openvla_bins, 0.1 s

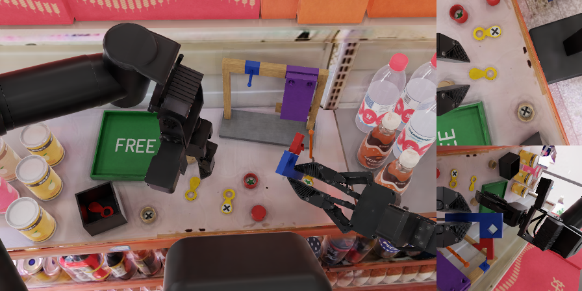R 135 51 735, -77 -36 52, 39 -92 -6, 14. L -50 48 888, 4 49 87, -96 -23 17, 34. Camera 852, -4 -49 -87

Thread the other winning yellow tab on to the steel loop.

128 128 128 128 128 128 1 128 128 128 128 128 128 87
